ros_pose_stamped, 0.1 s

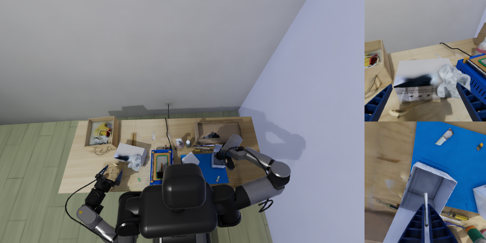R 283 -321 143, -1 -1 -100, -26 97 -1, 5. L 235 418 207, 90 -35 -27, -36 -93 1, 101. Camera 21 -26 1299, 44 -2 -90, -7 -100 -1
right_pose: {position: {x: 0.2835, y: -0.3208, z: 0.1430}, orientation: {x: 0.130, y: -0.991, z: 0.005, w: 0.007}}
right_gripper: {position: 0.0051}
left_pose: {position: {x: 0.2349, y: 0.4185, z: 0.2074}, orientation: {x: 0.784, y: -0.143, z: 0.593, w: 0.112}}
left_gripper: {position: 0.1010}

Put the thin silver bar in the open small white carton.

right_pose: {position: {x: 0.2809, y: -0.3200, z: 0.1003}, orientation: {x: 0.126, y: -0.992, z: 0.002, w: 0.001}}
right_gripper: {position: 0.0000}
